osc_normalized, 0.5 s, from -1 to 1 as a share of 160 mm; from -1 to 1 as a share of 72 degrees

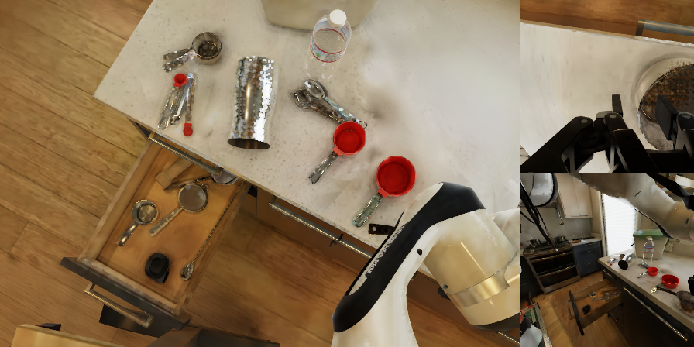R 496 -508 41, 0 0 -100, 13 99 0, 32. Camera 384 -175 884, 19 4 -98, 23 -97 1

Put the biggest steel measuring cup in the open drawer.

[-0.004, 0.001, 0.006, 0.000, 0.000, 0.000, 1.00]
